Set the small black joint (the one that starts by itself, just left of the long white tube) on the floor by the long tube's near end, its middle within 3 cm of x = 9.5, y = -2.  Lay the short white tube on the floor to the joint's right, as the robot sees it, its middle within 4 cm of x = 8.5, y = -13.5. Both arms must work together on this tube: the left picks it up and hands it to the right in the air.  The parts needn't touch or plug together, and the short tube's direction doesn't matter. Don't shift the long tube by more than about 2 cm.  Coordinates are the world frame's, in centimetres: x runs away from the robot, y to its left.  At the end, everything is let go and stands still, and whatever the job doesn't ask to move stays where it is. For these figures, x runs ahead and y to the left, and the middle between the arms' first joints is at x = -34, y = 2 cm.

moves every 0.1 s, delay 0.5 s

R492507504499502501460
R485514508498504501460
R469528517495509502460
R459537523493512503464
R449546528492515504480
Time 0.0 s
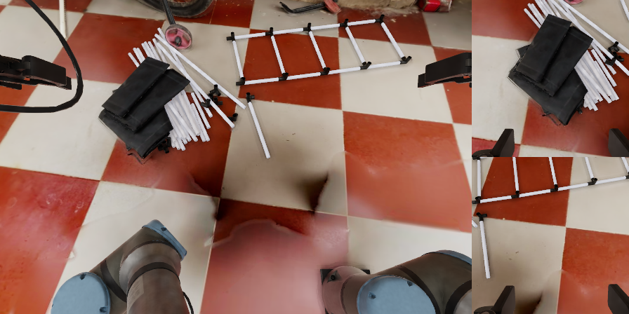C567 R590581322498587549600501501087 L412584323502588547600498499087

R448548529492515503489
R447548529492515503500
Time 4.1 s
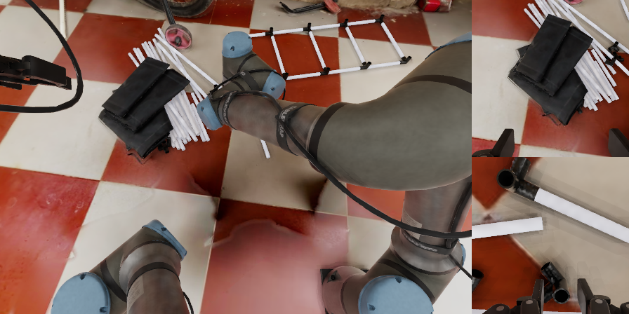C567 R497682372500600500564500423036 L412584323502588547600498499087

R505477504500500500485 L539552524490490498476
R509466502500500500485 L541554524490491498486
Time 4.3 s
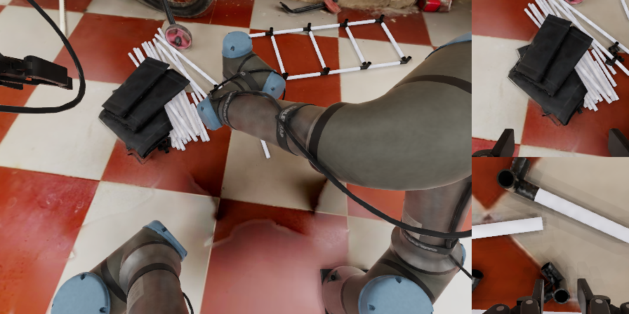C567 R497682372500600500564500423020 L414586324501589546600498500073

R510464499 L541554525490491498500
R514475476 L541554524490491498500
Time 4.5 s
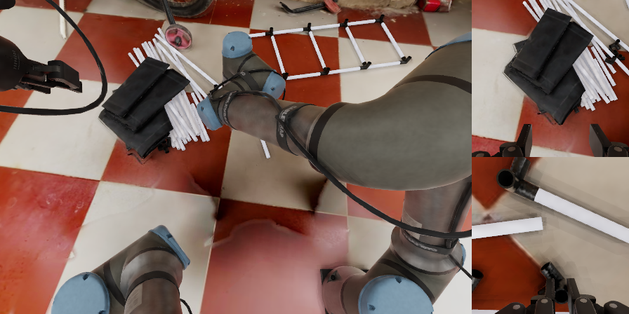C567 R497682371500600500564500423015 L420593327500591541600497505047

R516488457 L541555524490490499500
R520500436 L541554524490491499500
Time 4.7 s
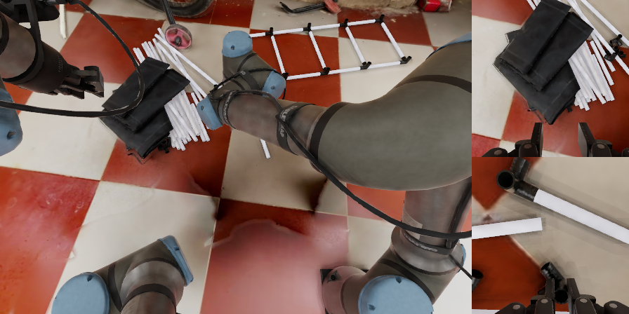C567 R498679372500600500564500423015 L427603331499593536599496511024

R520502432 L541553525491491498500
R521505429 L541552525491492498500
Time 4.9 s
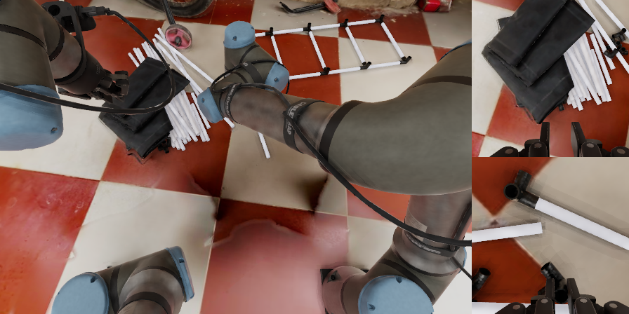C567 R500673372500600499564499423015 L434612336499595530598496517023

R521507431 L540553525492492498500
R514518452 L540554525492492499500
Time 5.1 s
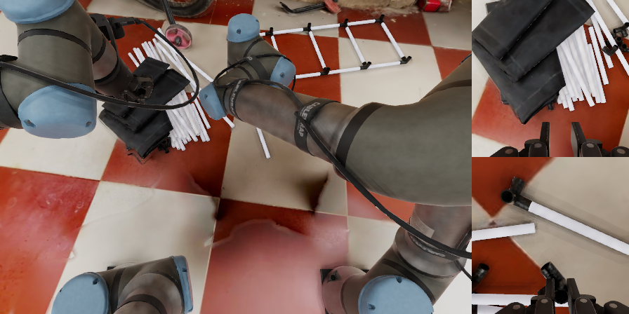C567 R503670365500600499564499423015 L442622340498597523597496523023

R508528473 L539555524492492499500
R502528493 L538556523492492498500
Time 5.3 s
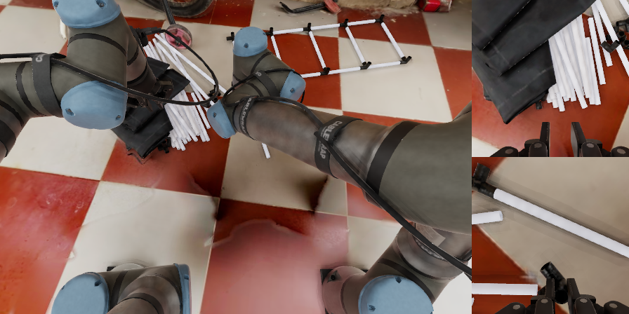C567 R507671353500600499564500423015 L449632345498598517596497529023

R501521496 L537556522492492498500
R500509500 L529548517495495499500
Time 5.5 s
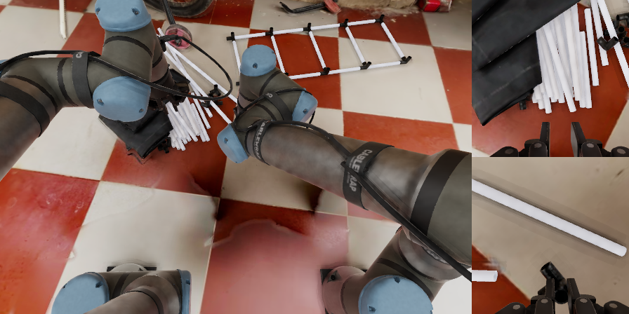C567 R511672340500600499564500423015 L457642349498599512594497534023

R500504500 L522540513
L510522506
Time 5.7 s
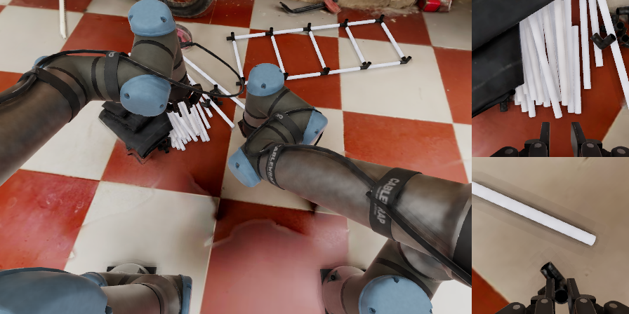C567 R513676334500600500564500423015 L463652354499600507592499539023

L504510503
hold
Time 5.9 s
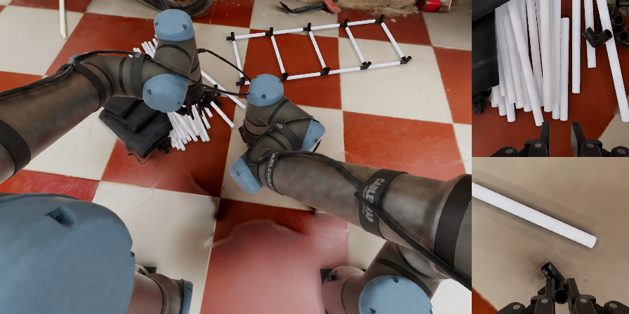C567 R513680333500600500564500423015 L470662358500600502590499544023

hold
R500500500500500500525 L499508503
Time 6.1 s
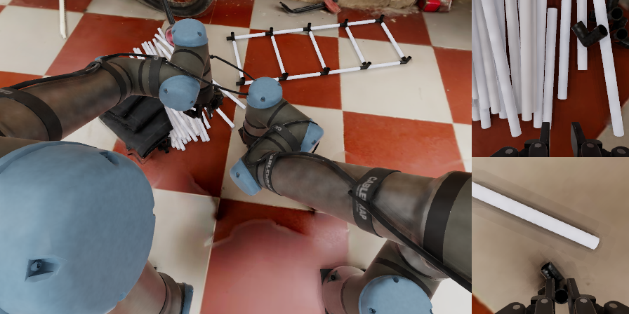C567 R513681333500600500564500423015 L475669360500600500589500545023

R500500500500500500525 L497516506
R500487500500500500525 L496525508
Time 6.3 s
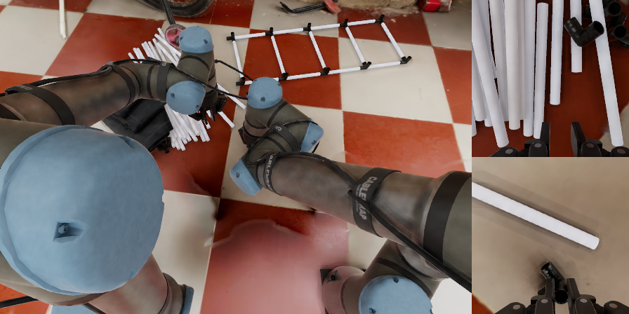C567 R513681333500600500564500423015 L476672361500600500589500545023

R500474500500500500517 L494528508
R502463507503491505500 L496527505
